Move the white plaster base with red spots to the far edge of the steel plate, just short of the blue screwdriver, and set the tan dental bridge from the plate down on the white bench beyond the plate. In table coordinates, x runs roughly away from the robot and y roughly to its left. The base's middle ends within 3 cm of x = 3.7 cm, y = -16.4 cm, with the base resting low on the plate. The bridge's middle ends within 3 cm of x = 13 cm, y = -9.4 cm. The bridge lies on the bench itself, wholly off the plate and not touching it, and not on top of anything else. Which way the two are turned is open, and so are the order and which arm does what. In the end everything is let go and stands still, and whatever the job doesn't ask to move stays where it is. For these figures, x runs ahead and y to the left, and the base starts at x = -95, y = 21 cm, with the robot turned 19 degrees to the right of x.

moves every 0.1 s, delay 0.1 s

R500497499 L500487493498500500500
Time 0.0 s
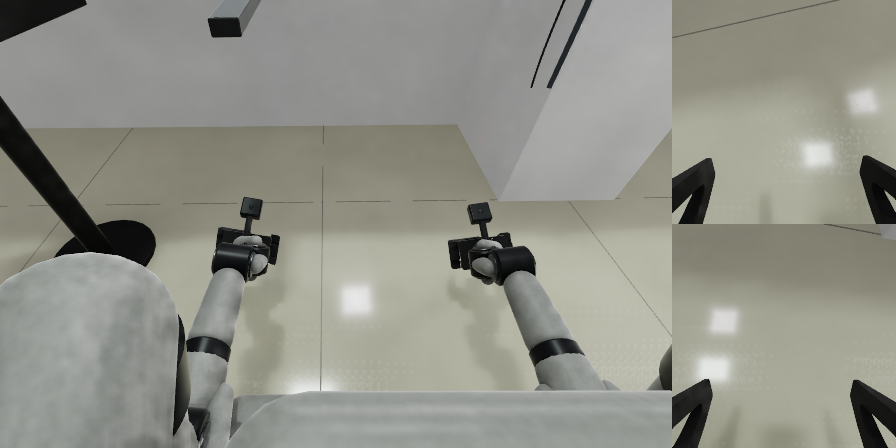C545 R582656384512568573598480502089e573602268 L448652386489565575598520497089e455602268

R501490501 L503476486496500499500
R501487501 L503467484496500499500
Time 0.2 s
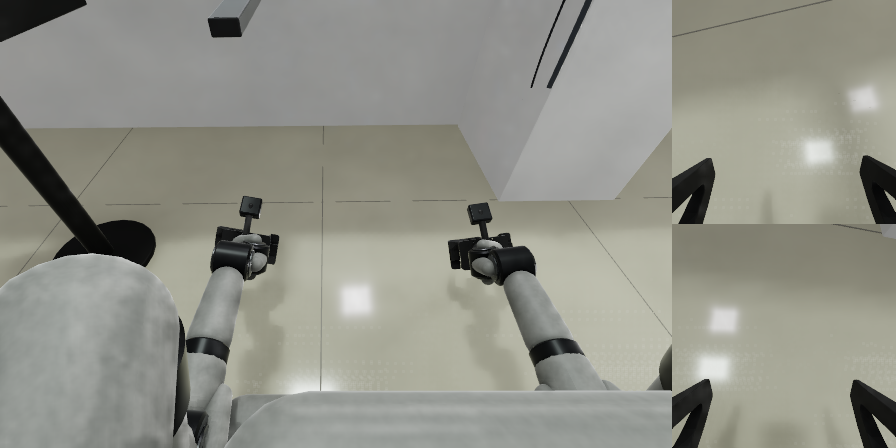C545 R582656384512568572598480502089e573602268 L448649384489567574598520497089e454602267

R501485501 L502469482496500499500
R502486499500500500500 L500471480495500499500
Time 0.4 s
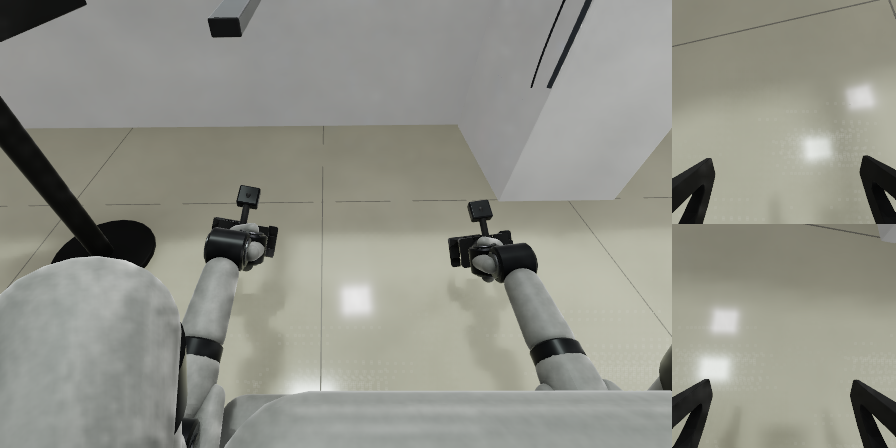C545 R582654384512568573598480502089e573602267 L448641382490568573598520496089e452602265

R502491499 L500483485496500499500
R502488500e496502498 L501480487497500500500e502502496
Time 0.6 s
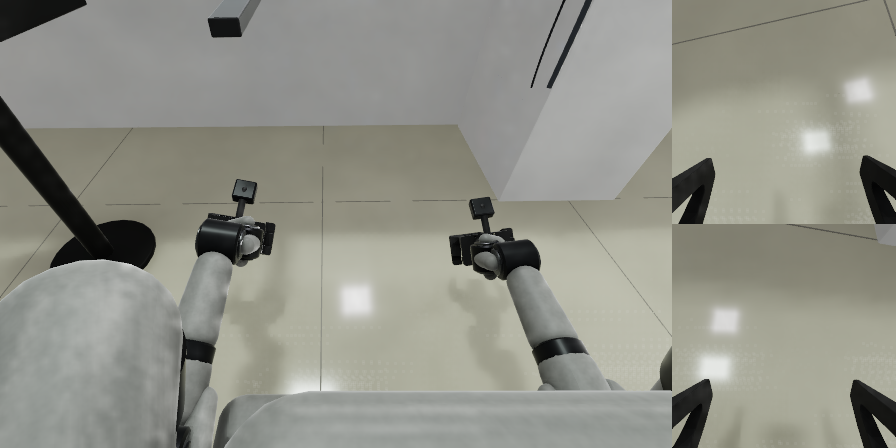C545 R582652384512568572598480502089e574602267 L448635378489570571598520495089e451602263

R502485499500501501500e496502497 L503475484496500499500e502502497
R501481499 L502467483496500499500
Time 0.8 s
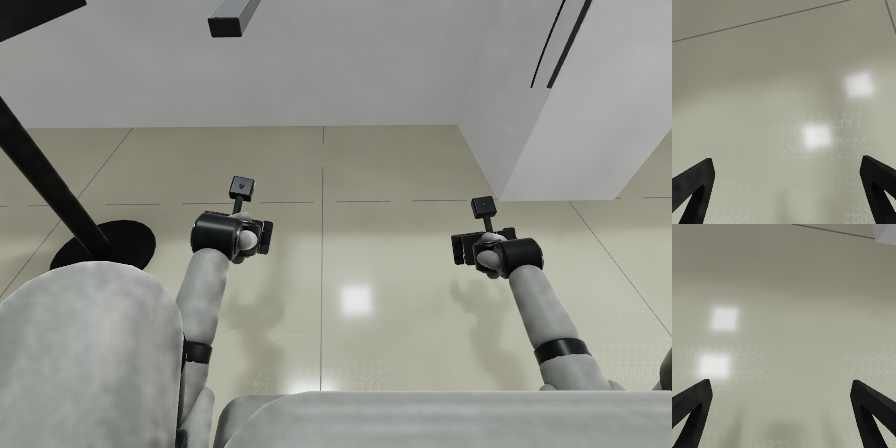C545 R583651383513569571598480502089e574602266 L447632375489572568598520495089e450602263

R498485501 L503477489497500499500
R499485500 L504476489497500498500
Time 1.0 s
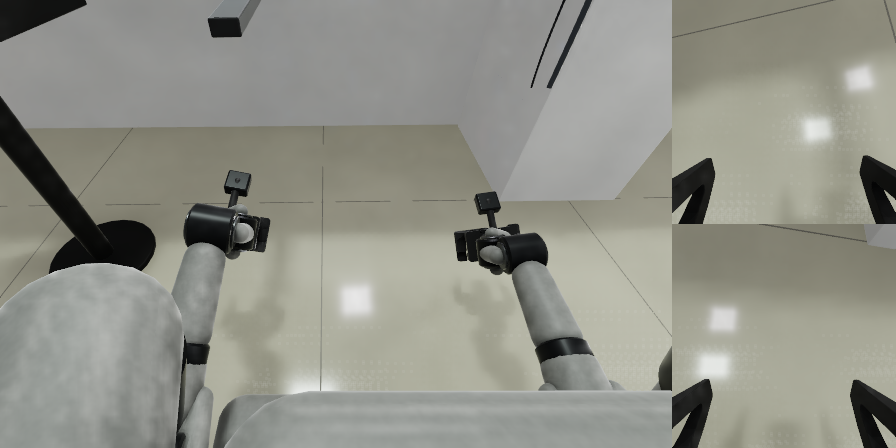C545 R583647383513569571598480501089e573602266 L447626372488574566598520495089e450602262

R501483498 L503472485496500498500
R500477499501500501500 L503464485497501499500
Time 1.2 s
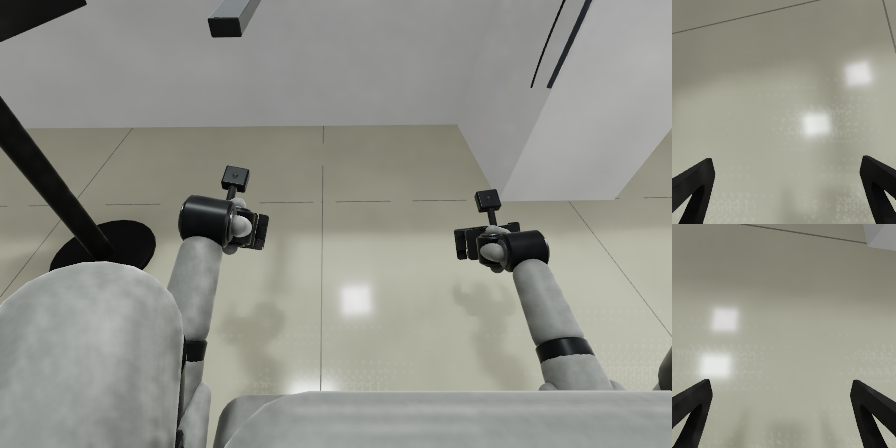C545 R583645383513569571598481501089e573602266 L447622369488576564598519495089e449602263

R502483500 L504475493
R501476498500500501500 L504476492497501499500
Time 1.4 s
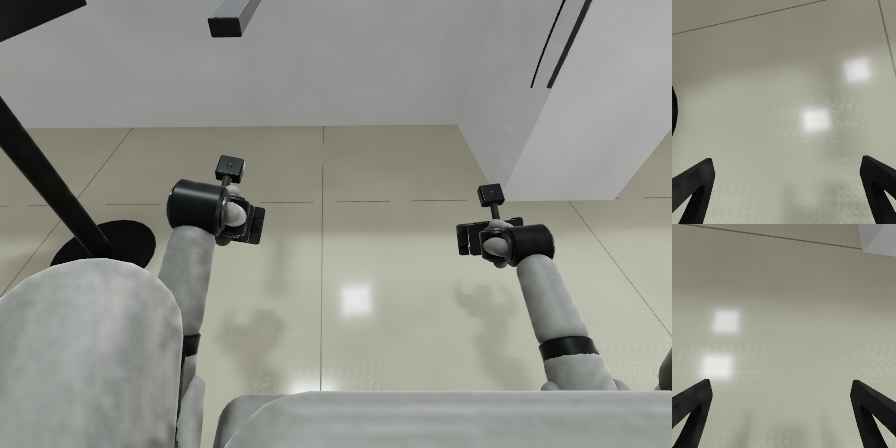C545 R583641382512569571598481501089e574602266 L447615366488577563598520495089e448601264

R501465495499500501500 L504471487496501498500
R502452497500501501500 L496460490499502500500e480469501
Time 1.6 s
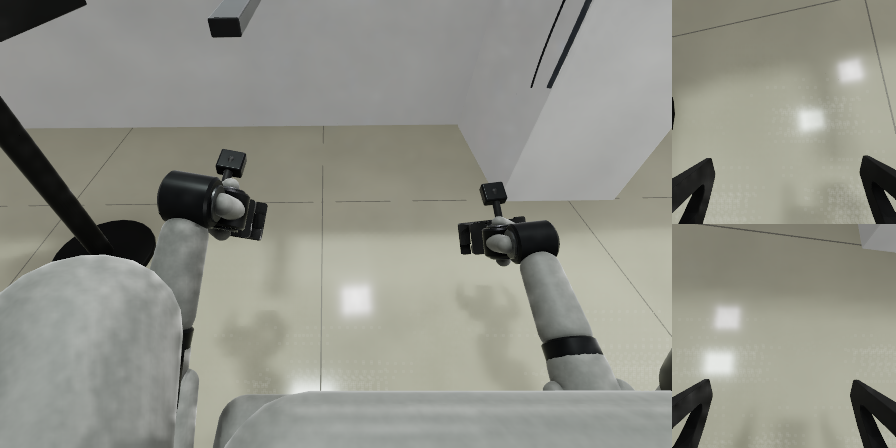C545 R583639381512571570598482501089e574602265 L449612365491578562598517493089e445599265

R502466499 L496469496498499501500
R501464499 L501470499
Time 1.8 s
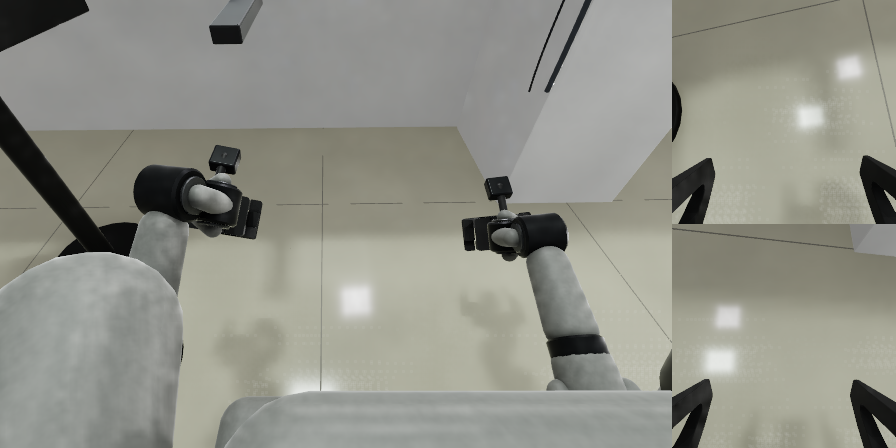C545 R583636380512571569599483500089e575602265 L447610363490578561598518493089e442597265

R501458497500500501500 L504466500500501500500
R501467497 L503473499498500500500
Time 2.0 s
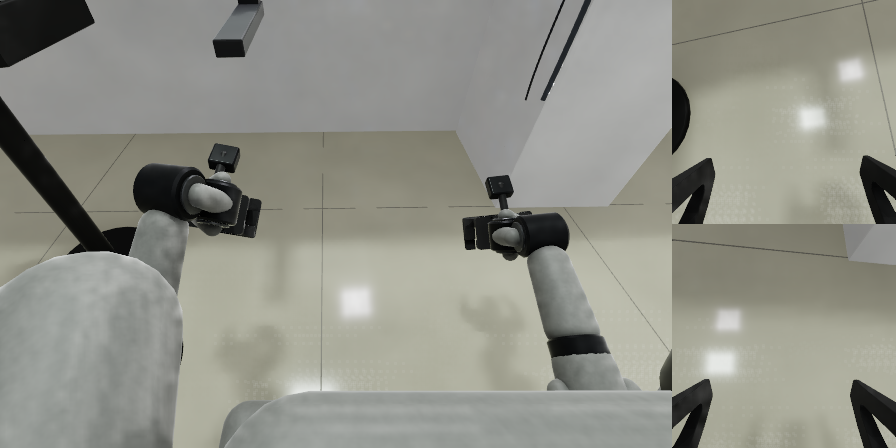C545 R584635379512571569599483500089e575602265 L447609364490578562598518493089e442597265

R502464498 L503471498
R502460496499500501500 L503465499500501499500
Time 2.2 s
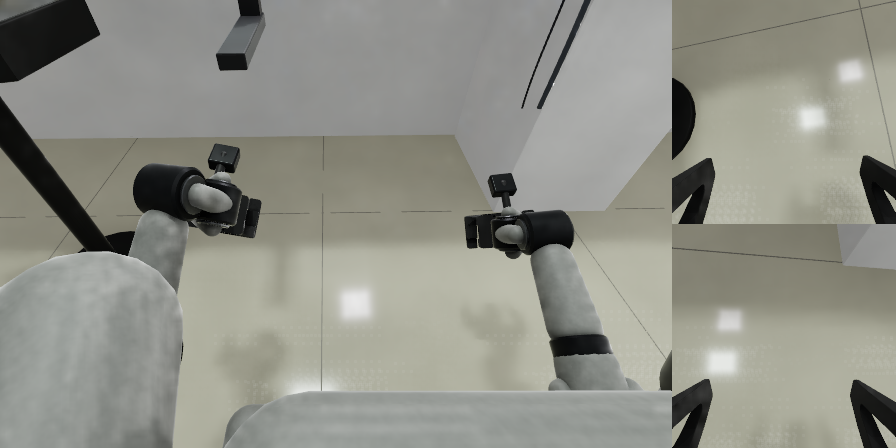C545 R584634379512571569599484499089e575602265 L447609363490578562598518493089e442597265

R502469496 L502474499498499500500
R501464499501500501500 L502471499
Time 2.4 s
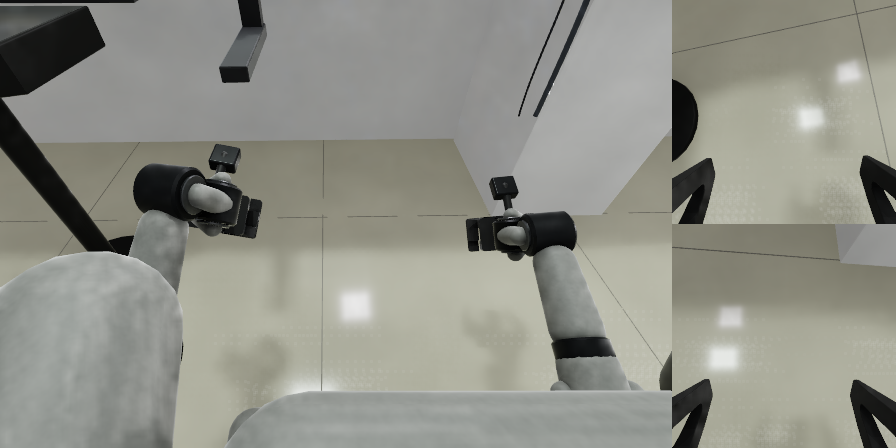C545 R584634377512573567599485499089e575603264 L448610363491578562598518493089e442597265

R501458497500501501500 L501465499501501500500
R500468497 L503474498498500500500
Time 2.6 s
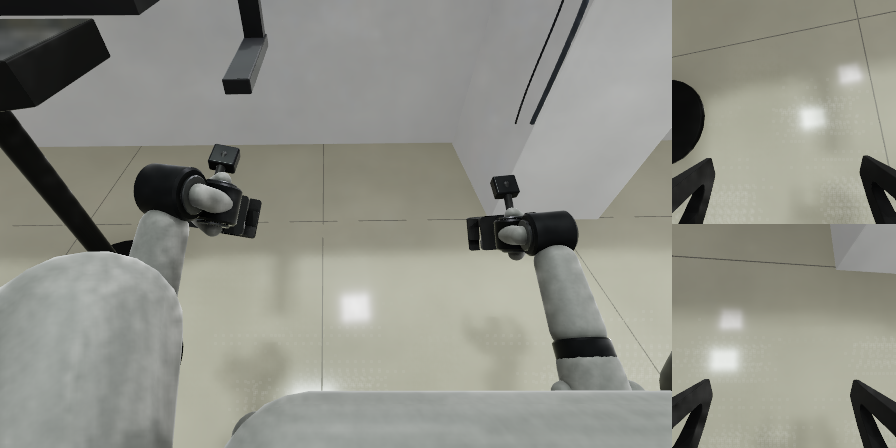C545 R585634377512573567599485499089e575603264 L447609364490578562598518493089e442597265

R500464498 L503471499
R501460495499500501500 L503465500500501499500
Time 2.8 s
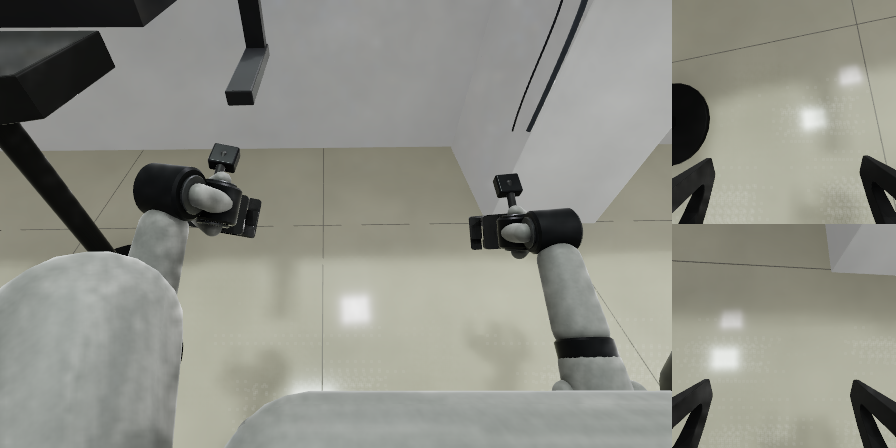C545 R585633376512573567599485498089e575603264 L447609363489578562598519493089e442597265

R501469496 L503474499498500500500
R501464499501500501500 L502472499
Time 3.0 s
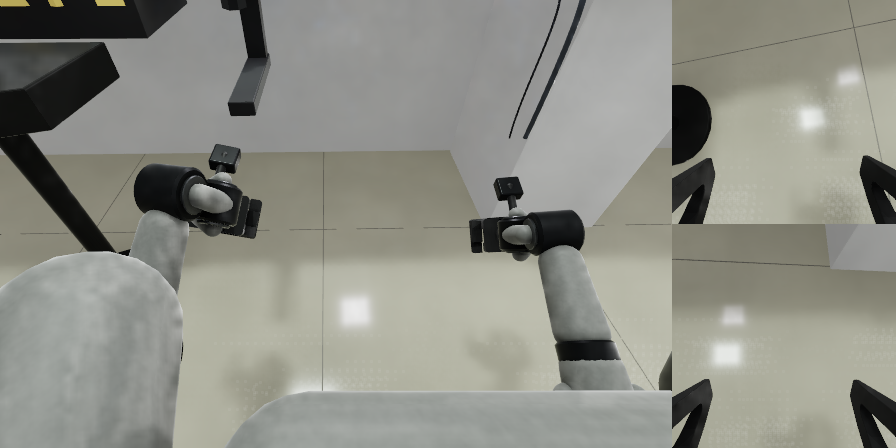C545 R585633374512575566599486498089e575603263 L448610363490578561598518493089e442597265

R501458497500501501500 L502465499501500500500
R501467497 L502473499499499500500
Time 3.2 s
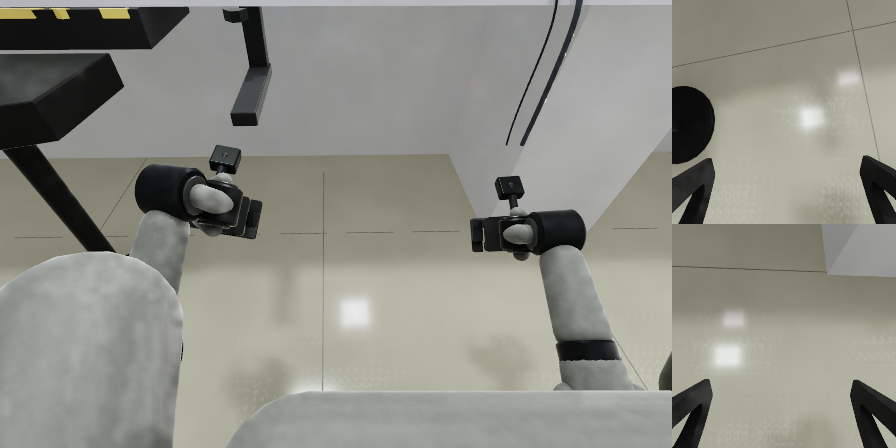C545 R585633374512575565599487498089e575603263 L448610363490578561598518493089e442597265

R500464498501500501500 L502471499
R501460495500500501500 L501465500500501499500
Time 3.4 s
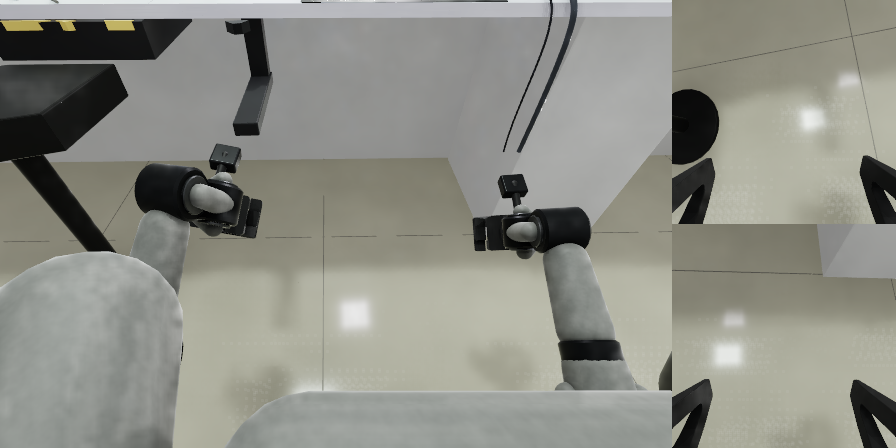C545 R586632374512575565599487497089e575603263 L448609364490578562598518493089e442597265

R501469496 L503474499498500499500
R500464499500500501500 L501472498
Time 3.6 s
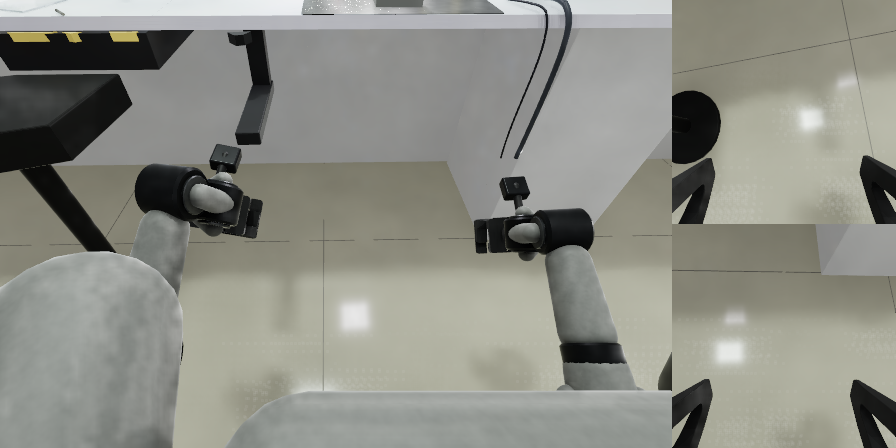C545 R586631372512575565599487497089e575603262 L448610363490578562598518493089e442597265

R501459496 L500466499500500500500
R500468497 L502474499499500500500
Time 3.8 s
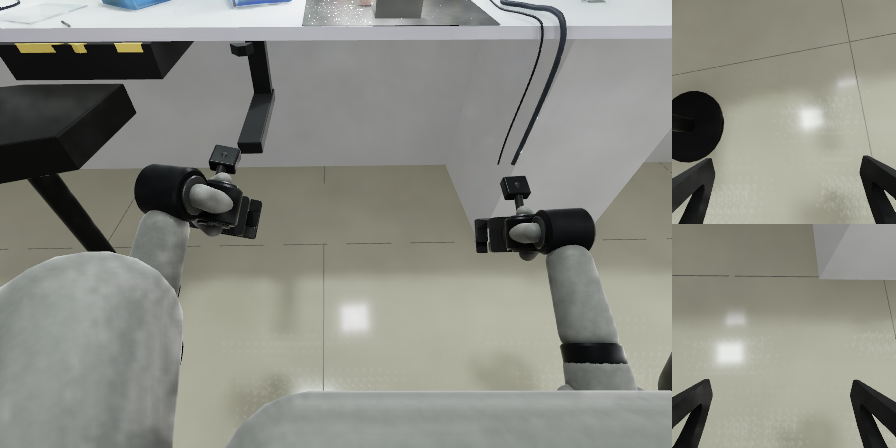C545 R586632371512576564599488496089e575603262 L448610363490578561598518493089e442597265

R500463499501500502500 L502471499
R501460496 L502465499
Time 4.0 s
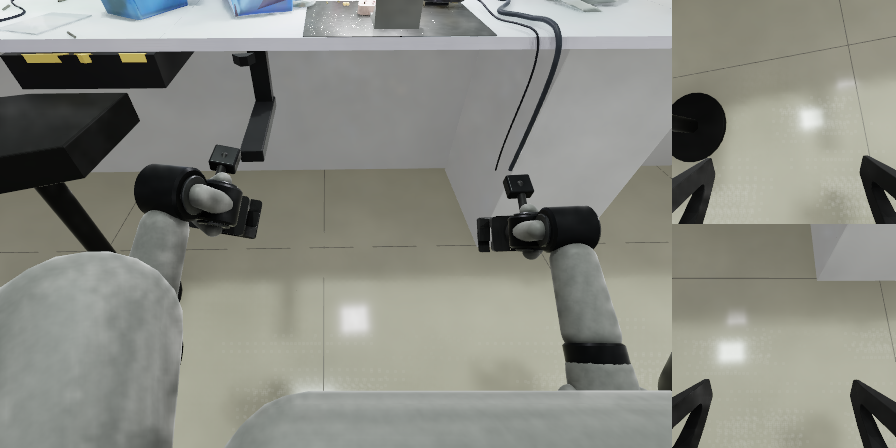C545 R586630371511576564599489496089e575603262 L448610363490578561598518493089e442597265

R502453494499501502500 L501460499501501500500
R499464499 L502470499498499500500
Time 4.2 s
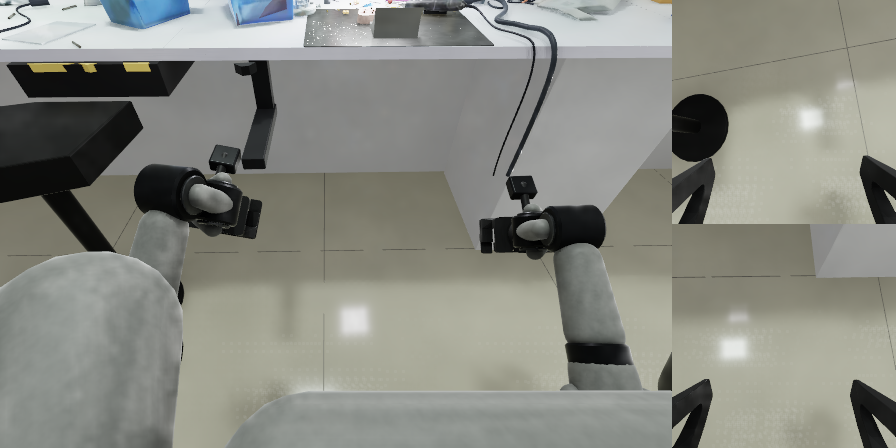C545 R587629369511578562599490495089e575603262 L448609363491578562598518493089e442597265

R500465499 L502469499497498500500
R500458497500500501500 L502465499500501500500
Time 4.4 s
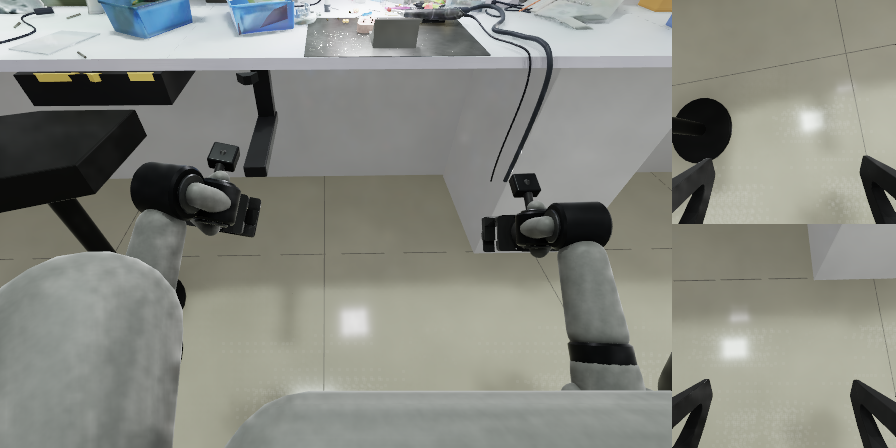C545 R587628369511578562599490495089e575603262 L447609363490578562598518493089e441597265

R500468497 L503473498498499500500
R500464499501500501500 L502471499497498500500
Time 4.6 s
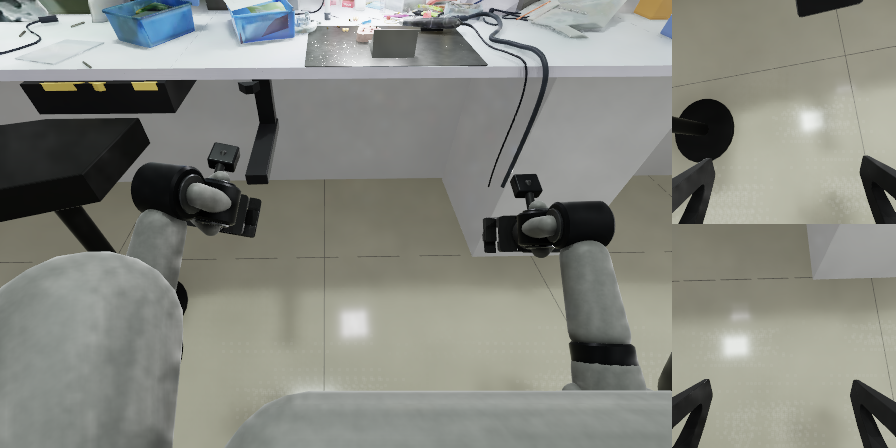C545 R588628367511578561599491495089e575603262 L447609363490578562598518493089e441597265

R501459496499501501500 L501465500500500500500
R500469496 L504473499497499500500
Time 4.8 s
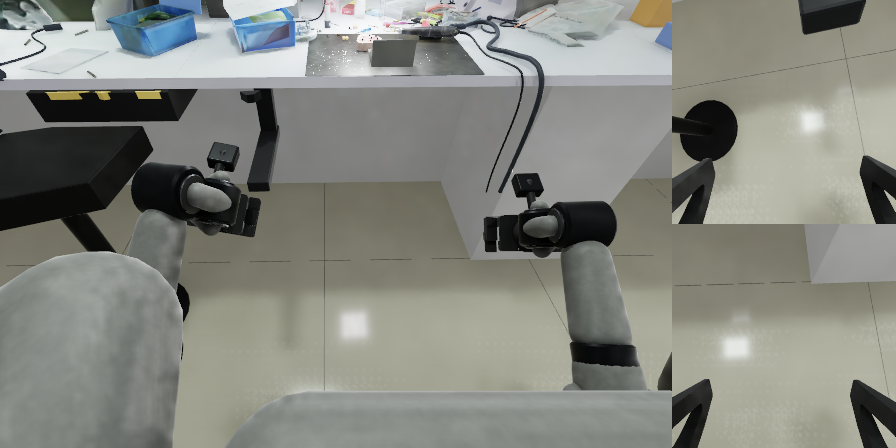C545 R588628367511579560599491494089e575603262 L447608363490578562598518493089e441597265

R499464499 L503472498497499500500
R501457497501500501500e504465499 L503465499500501499500
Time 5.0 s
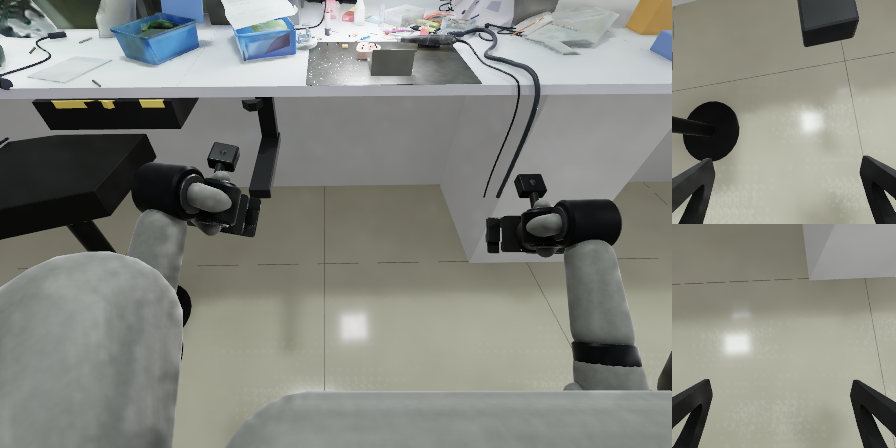C545 R588627366511579560599491494089e575603262 L447609363490578562598518493089e442597265

R500469496 L503473499498499500500
R502464498500501500500 L501471498497499500500
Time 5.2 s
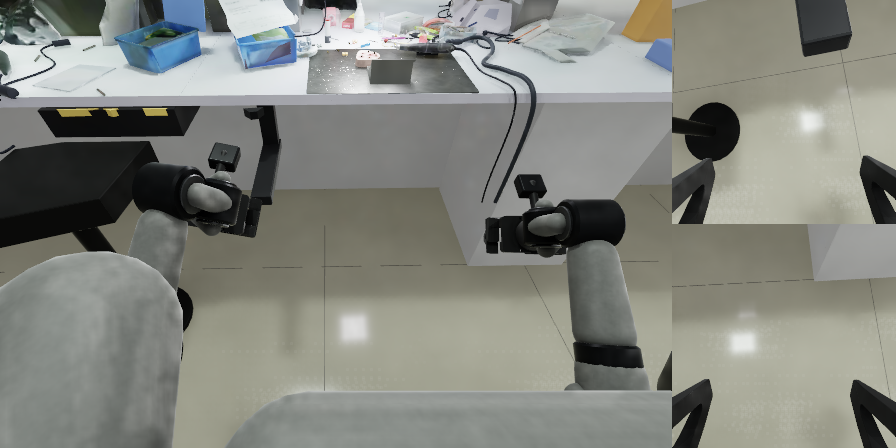C545 R587626365508580560600494494089e575604261 L448609363490578562598518493089e442597265

R504459495 L501465499500501500500
R503468497 L503474499498499500500
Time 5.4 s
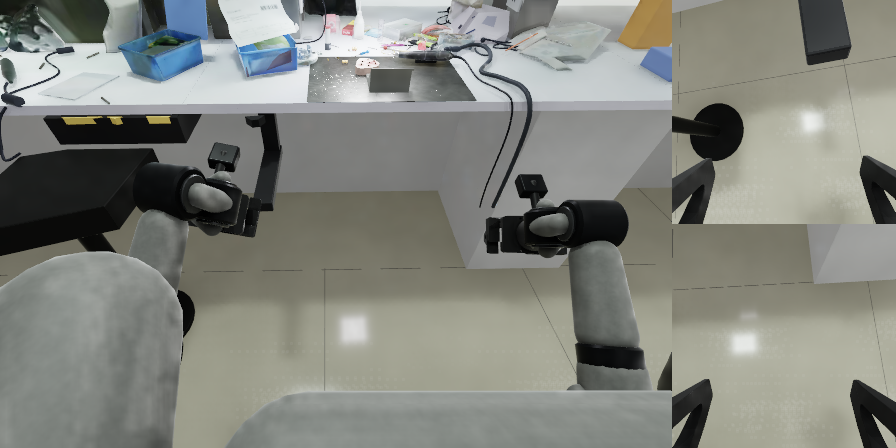C545 R587627364508581559600495494089e576603261 L448609363490578562598518493089e442597265

R502463499501500500500 L501471499497498500500
R502458496499501501500 L502465499500501500500
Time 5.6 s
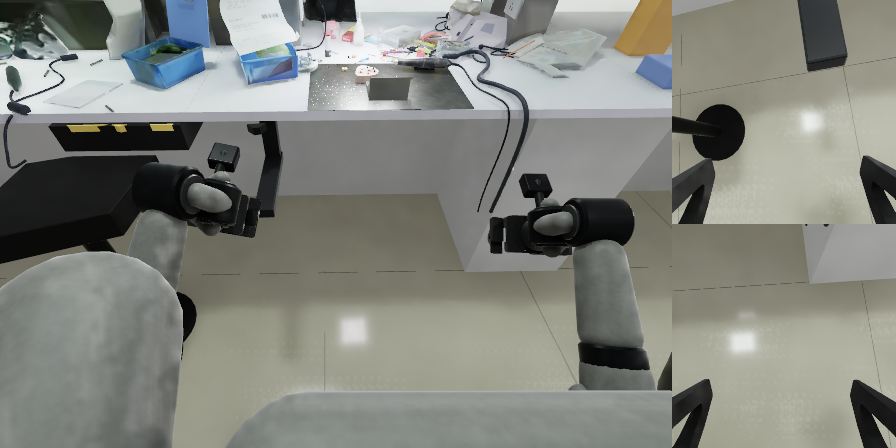C545 R588626364509580559600494493089e576603261 L447609363490578562598518493089e441597265

R500468497 L503473498498500500500
R501463499 L501471498497498500500
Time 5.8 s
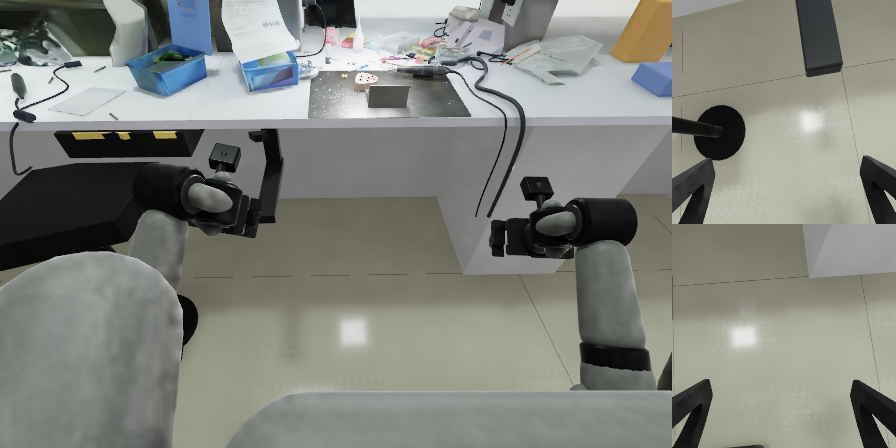C545 R589626362509582557600495492089e576603261 L448609363490578562598518493089e442597265

R501457497501500501500 L501465500500500499500
R500469496 L503473499498499500500
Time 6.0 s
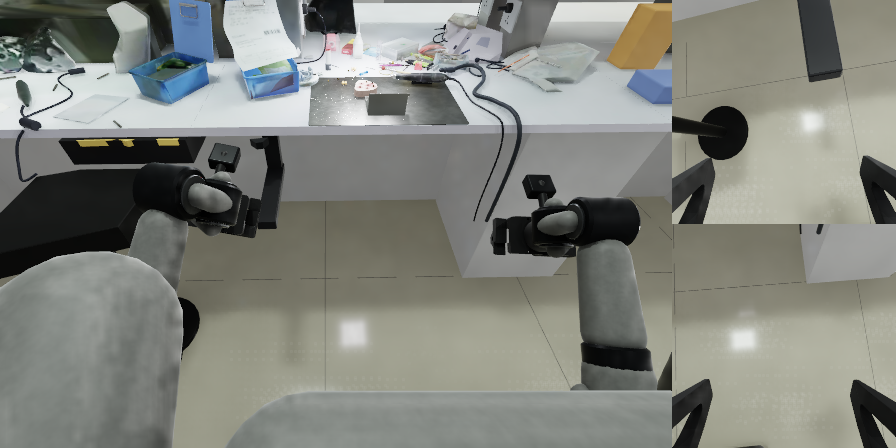C545 R589625362509582557600495492089e576603261 L448609363490578562598518493089e441597265

R501465498500501501500 L502472499497499500500
R500460496 L502465499500501500500
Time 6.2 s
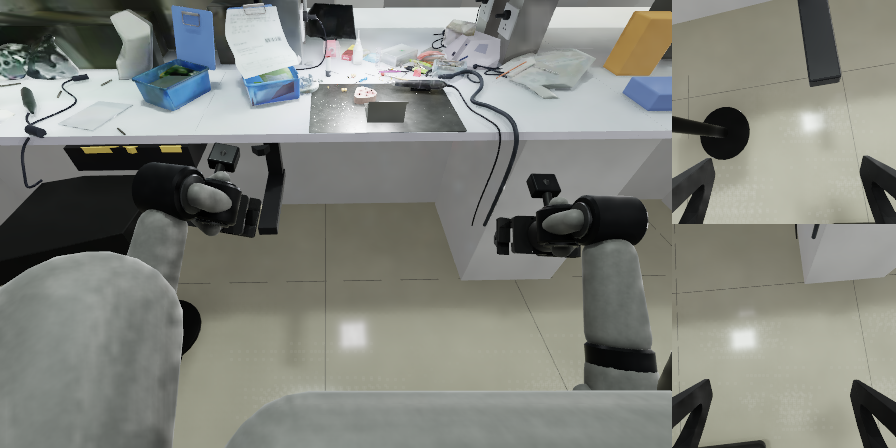C545 R590624361509582557599495491089e576604261 L447609363490578562598518493089e441597265

R500468498 L502474499498499500500
R501462500501500501500 L501471499497498500500
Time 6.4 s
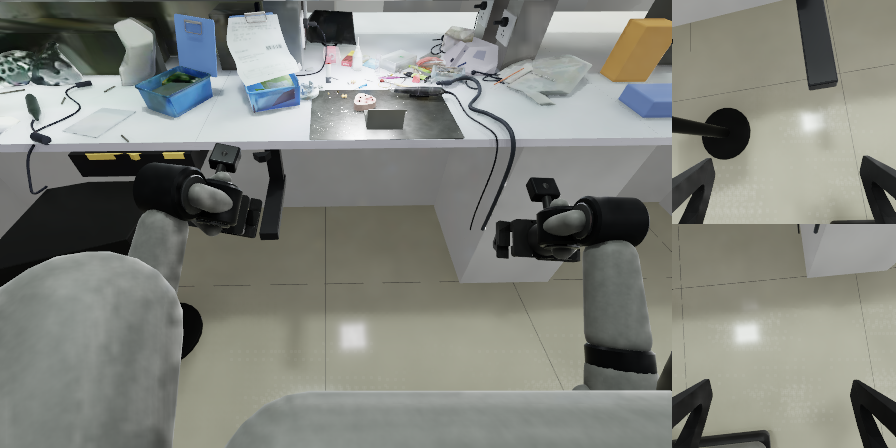C545 R589625359508583555600496491089e576604261 L448609363490578562598518493089e442597265

R502456497 L501465499500500500500
R503467497 L503474498498500500500
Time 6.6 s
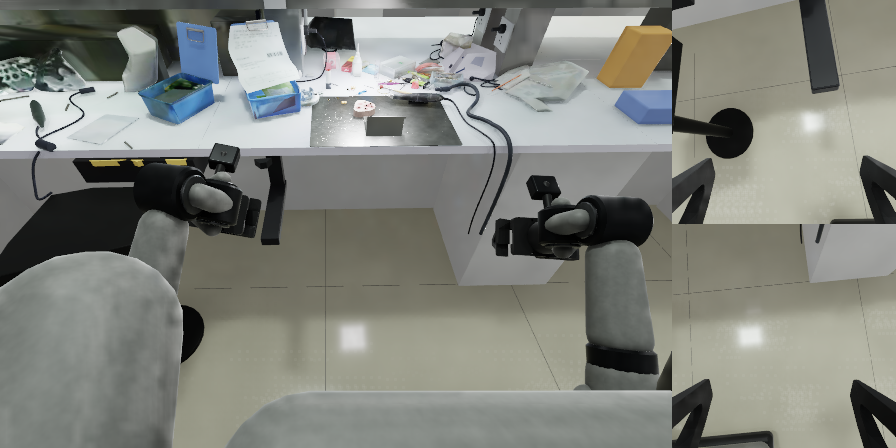C545 R588624359506583555600499491089e576603260 L447609364490578562598518493089e442597265

R504465498500501499500 L503471498
R504460496 L502465499500501499500
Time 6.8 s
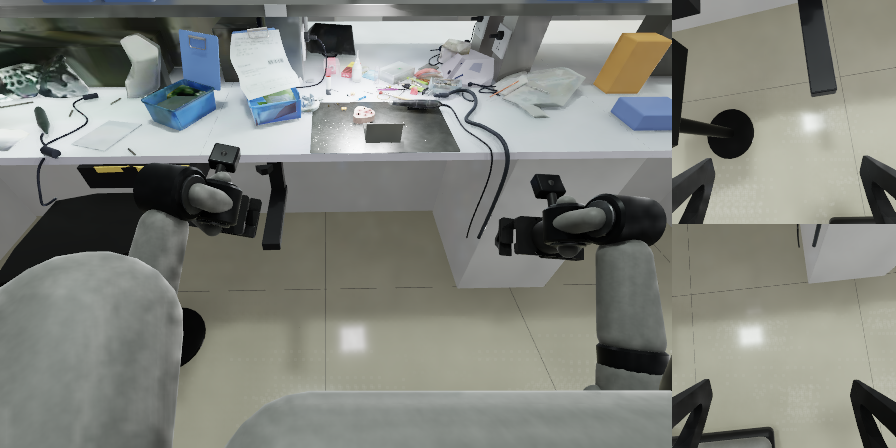C545 R589623358507583555600498491089e578603260 L448609363490578562598518493089e442597265

R501468497 L502474499498499500500
R503468498500501500500 L501472499
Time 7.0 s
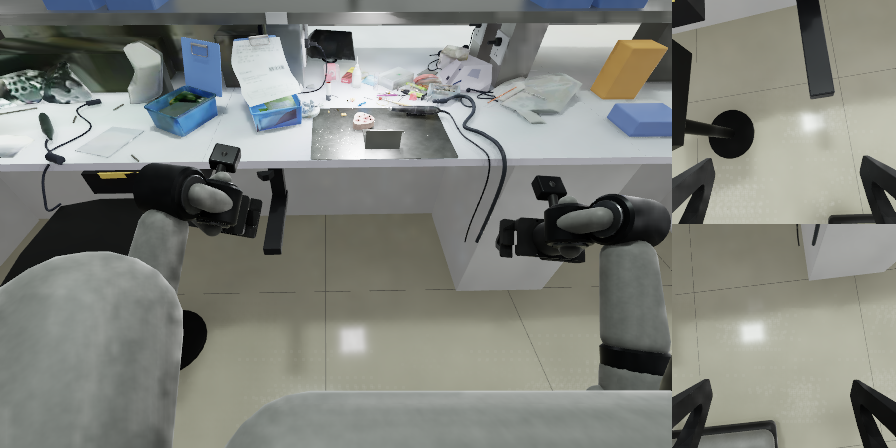C545 R589622357506584554600499490089e578603260 L448609363490578562598518493089e442597265

R504465496 L502465499500500500500
R501473497 L504473499498500499500
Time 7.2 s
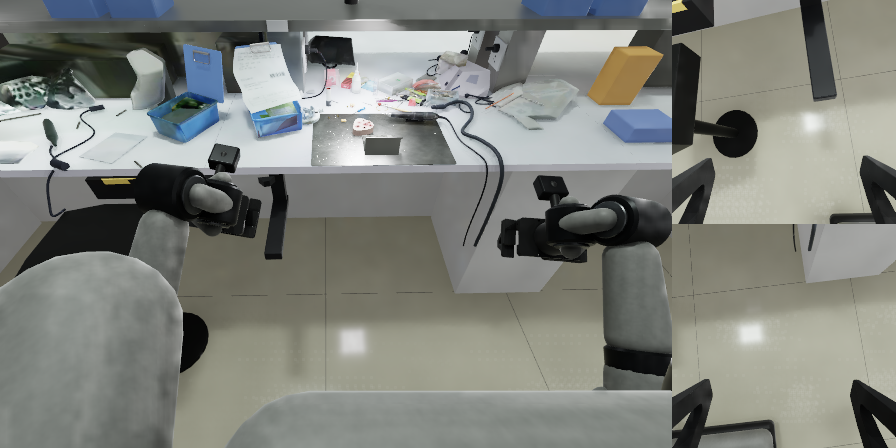C545 R590623357507584554599499490089e579603259 L447609364489578562598519493089e442597265

R501475499500500500500 L503475499
R501476497 L502472499
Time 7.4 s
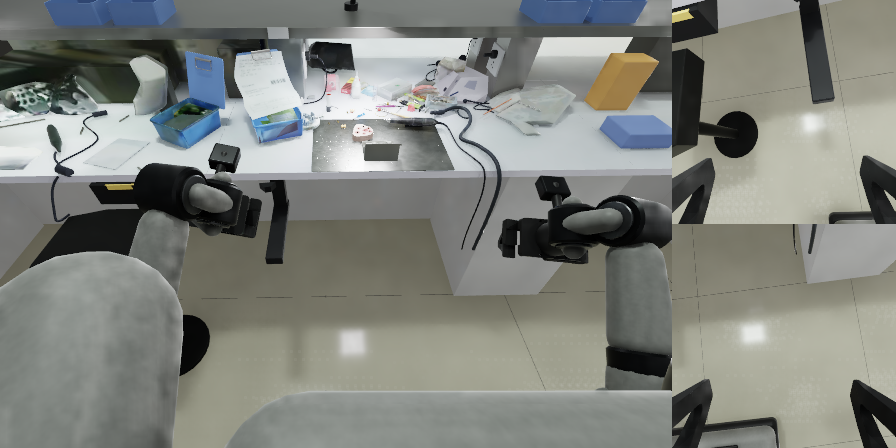C545 R590623356506584554599500489089e579603259 L447609363490578562598518493089e442597265

R502477497499500500500 L503474499
R501481498e493476497 L503478499
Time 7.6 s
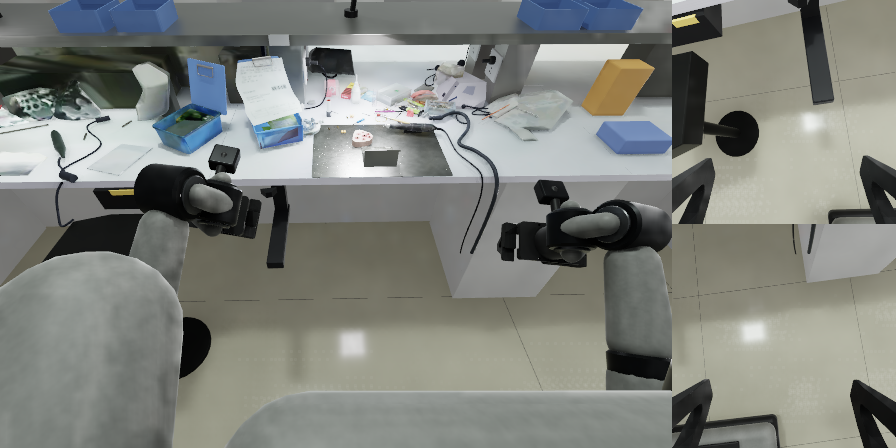C545 R590625356506584553599500489089e579603258 L447610363490578561598518493089e442597265

R502489499e493486498 L503488499
R498492500 L503495499
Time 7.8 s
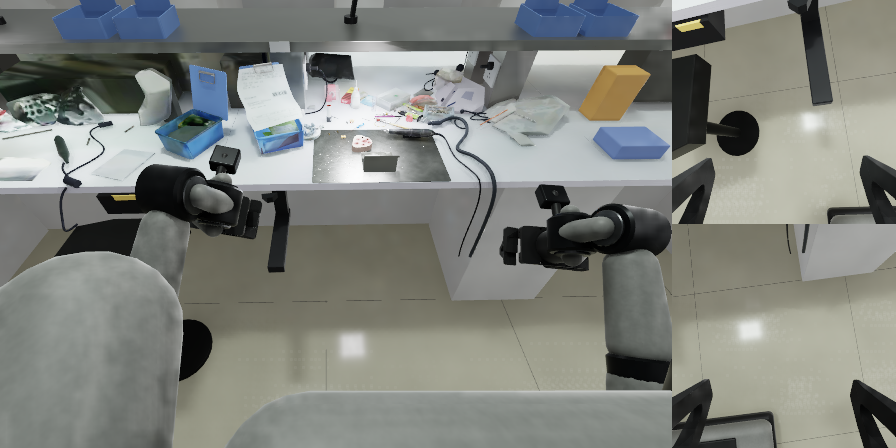C545 R592627355508585552599498488089e579603258 L447610363490579561598518493089e442598265

R496495502 L502500499
R497496501 L502502499
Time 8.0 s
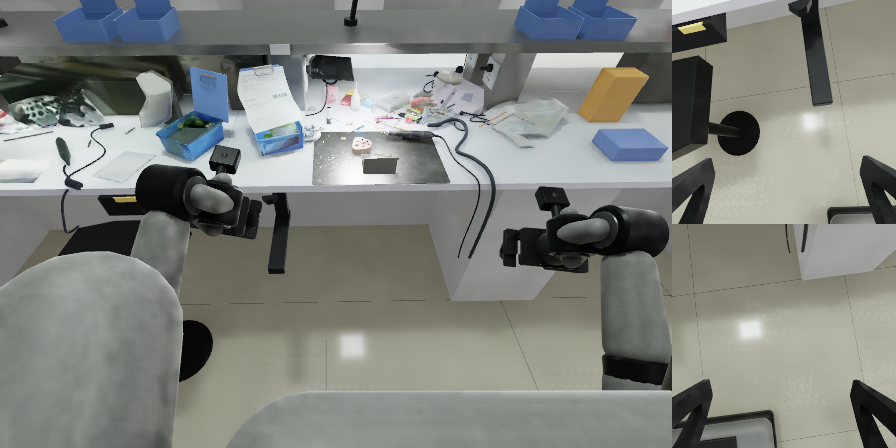C545 R592627355508585552599498488089e578604257 L447610363490579561598518493089e442597265

R497496501 L502502499
R498496501 L502502499
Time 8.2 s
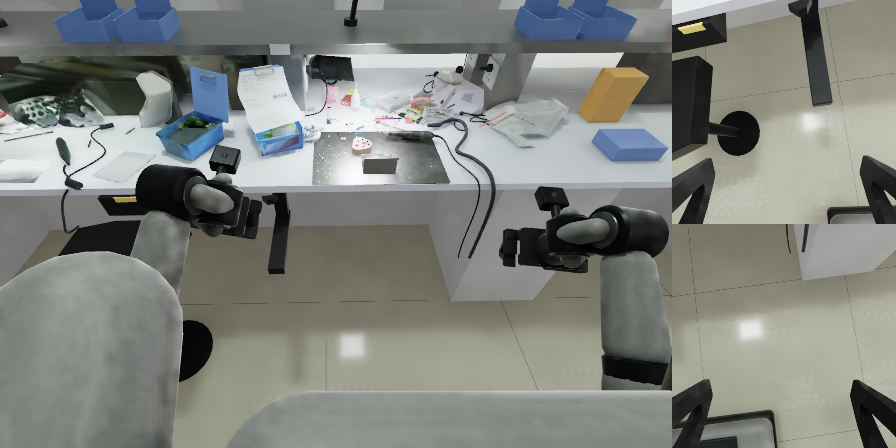C545 R592627355507585552599498488089e578604257 L447610363490579561598518493089e442597265

R499497501 L503502499
R499498501 L502501499
